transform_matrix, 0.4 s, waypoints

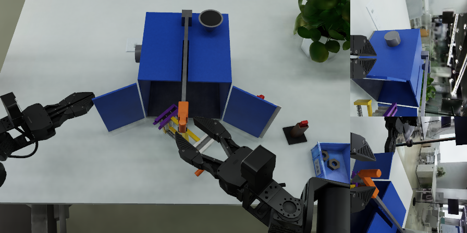R 423 -14 298, 71 65 -26, 67 -74 0, 48. L 577 257 174, 61 -77 -18, -79 -62 0, 4. Camera 159 4 871, 46 2 -89, 1 -100 -1
right matrix: 0.190 0.674 0.713 0.423 0.171 -0.738 0.652 -0.014 0.967 -0.002 -0.255 0.298; gripper: 0.048
left matrix: 0.115 -0.785 0.608 0.577 -0.139 -0.619 -0.773 0.257 0.984 0.004 -0.180 0.174; gripper: 0.004

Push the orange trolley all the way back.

right matrix: 0.186 0.674 0.715 0.433 0.167 -0.738 0.653 -0.005 0.968 -0.002 -0.250 0.298
left matrix: 0.116 -0.784 0.610 0.585 -0.141 -0.621 -0.771 0.246 0.983 0.003 -0.182 0.173; gripper: 0.003
